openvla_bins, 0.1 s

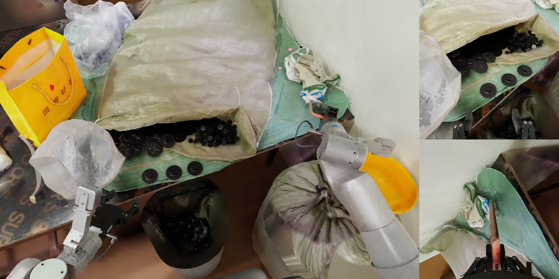R 334 -66 860, 22 -36 91, -23 88 41, 10. L -224 155 768, 27 -46 84, 95 27 -16, 62. Camera 876, 0 -50 -87

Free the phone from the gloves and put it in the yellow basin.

132 131 125 128 129 128 0 128 128 128 128 128 128 227
